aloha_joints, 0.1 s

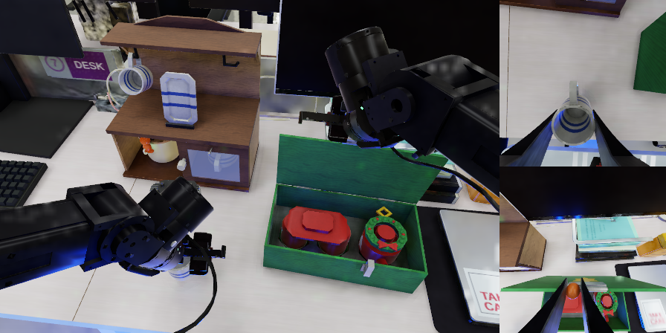R joints 33 99 98 -48 26 27, 421 -119 254, 72 -5 -69, -6 -100 0, 18. L joints -40 81 52 -42 -14 -40, 255 147 81, 40 0 -92, 5 -100 2, 54. Camera -17 -6 607, 68 8 -72, 12 -99 0
[-0.695, 1.416, 0.905, -0.736, -0.249, -0.701, 0.61, 0.583, 1.729, 1.713, -0.846, 0.459, 0.467, 0.20]

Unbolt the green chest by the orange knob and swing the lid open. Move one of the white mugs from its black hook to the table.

[-0.681, 1.418, 0.874, -0.795, -0.190, -0.712, 0.49, 0.531, 1.816, 1.792, -0.789, 0.430, 0.419, 0.05]
